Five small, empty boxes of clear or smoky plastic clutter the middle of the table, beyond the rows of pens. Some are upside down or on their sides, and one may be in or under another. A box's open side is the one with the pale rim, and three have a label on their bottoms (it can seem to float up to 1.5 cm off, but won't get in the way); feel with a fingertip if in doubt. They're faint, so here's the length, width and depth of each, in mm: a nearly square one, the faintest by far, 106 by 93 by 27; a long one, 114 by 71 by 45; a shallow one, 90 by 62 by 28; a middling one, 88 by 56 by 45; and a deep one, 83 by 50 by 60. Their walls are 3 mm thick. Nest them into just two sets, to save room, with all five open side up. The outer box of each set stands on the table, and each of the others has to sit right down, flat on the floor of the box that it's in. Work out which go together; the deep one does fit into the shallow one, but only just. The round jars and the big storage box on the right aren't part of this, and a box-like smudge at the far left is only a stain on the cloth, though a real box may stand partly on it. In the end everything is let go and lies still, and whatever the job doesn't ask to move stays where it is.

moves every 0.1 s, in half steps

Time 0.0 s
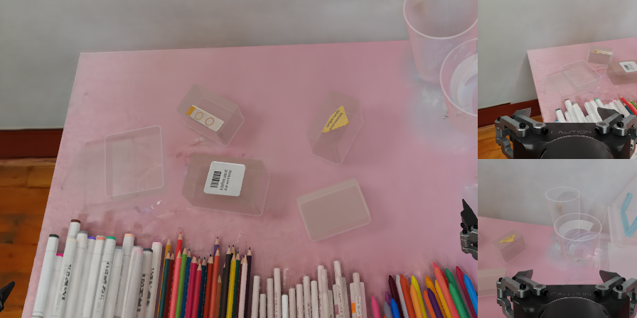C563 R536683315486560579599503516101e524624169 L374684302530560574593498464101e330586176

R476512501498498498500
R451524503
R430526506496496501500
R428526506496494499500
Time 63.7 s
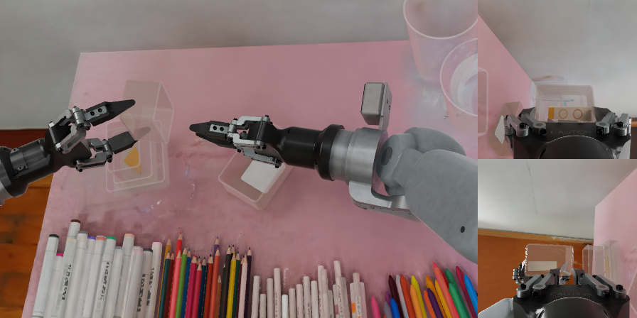C563 R442684343405510531512599506021e540611265 L430677347592510538513401495087e334597271

R491504506496504509500 L502490498498498490490
R490500508496504509500 L500488498495498489504
R485502505496504509500 L499490496495498489500
R487502505496504509500 L500492498496498491490
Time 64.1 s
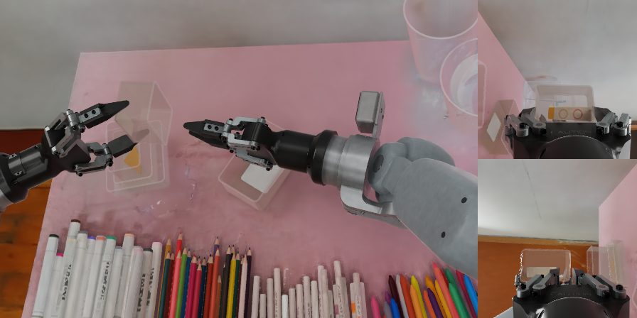C563 R440684345406504533505600502021e536614265 L429675346592505539506400498087e334599270

R489502507495504507500 L500488498498498490490
R489502507495504507500 L498488498498496490504
R491500504497502507500 L500492498496498493500
R494502501 L502494500499500494490
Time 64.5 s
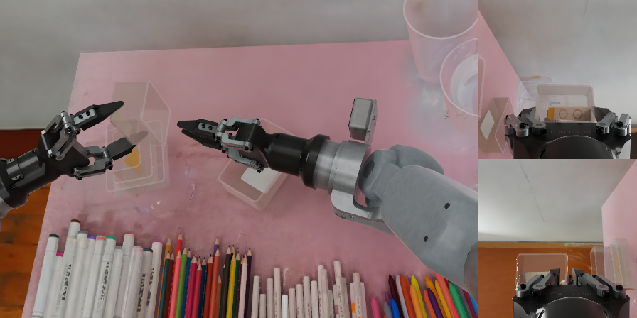C563 R438684345406500535500600500021e532616265 L428674346591501540501400500087e335600269

L503494503
L502498502500500500504
hold
L502496502500500500490
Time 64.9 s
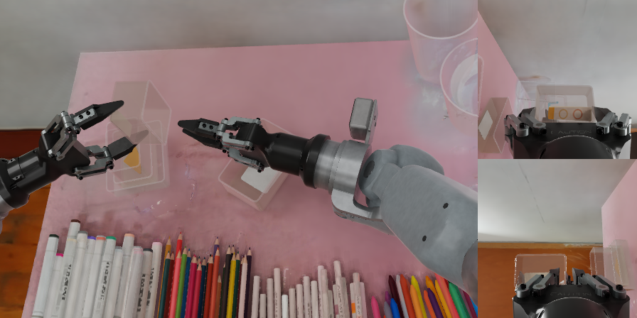C563 R438684346406500535500600500021e531617265 L429674346592500540500400500087e335600269

hold
L498498502500500500504
hold
L498500500500500500490
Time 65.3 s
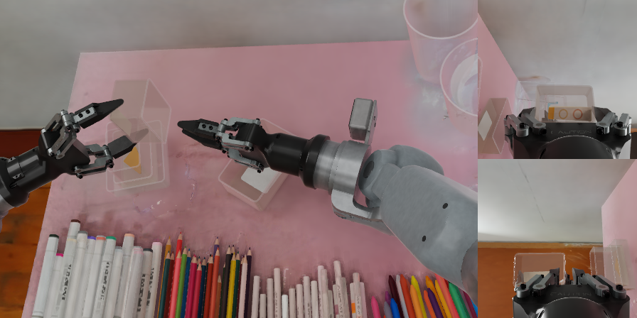C563 R438684346406500535500600500021e531617265 L429673346592500540500400499087e335600269

hold
L500500500500500500504
R487498505500502500500
R477498509502504500500 L500500500500500500490
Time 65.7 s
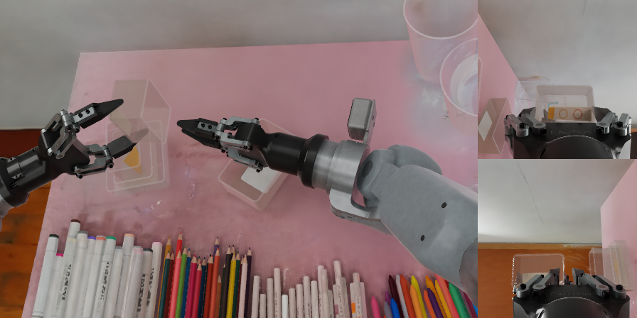C563 R437684346407501536501600500021e531617265 L429673346592500540500400499087e335600269

R473496508
R484500504 L500500500500500500504
R491502504
R491504506 L500500500500500500490
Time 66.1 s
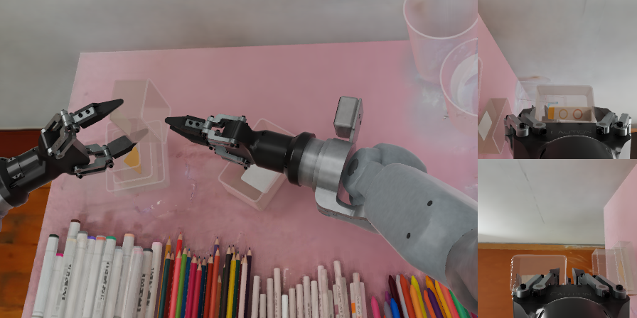C563 R433684347407500536500600501021e529617266 L429673346592500540500400499087e335600269

R487502505
R487500505 L500500500500500500504
R491502506
R493500506500502500478 L500500500500500500490
